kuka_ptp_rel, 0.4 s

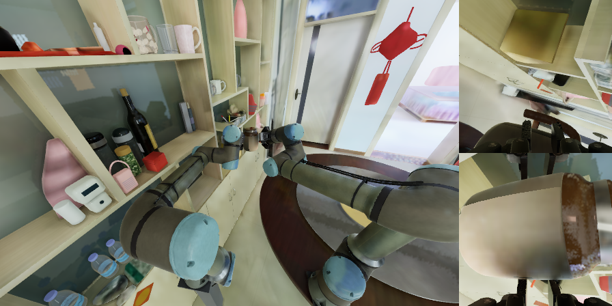R joints -47 -85 -106 -19 80 109, 582 -7 478, 74 45 -49, 52 7 85, 22. L joints -97 -77 -110 -27 94 78, 553 115 482, 84 -3 -55, 54 15 83, 22. Camera -247 21 915, 82 18 -54, 16 -98 -8

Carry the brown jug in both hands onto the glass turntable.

R: PTP_REL {A1 -1.12, A2 0.67, A3 -2.73, A4 2.17, A5 -0.45, A6 0.51}
R: GRIP(21.8)
L: PTP_REL {A1 -1.58, A2 -1.75, A3 -0.62, A4 2.35, A5 -0.08, A6 -0.28}
L: GRIP(21.8)
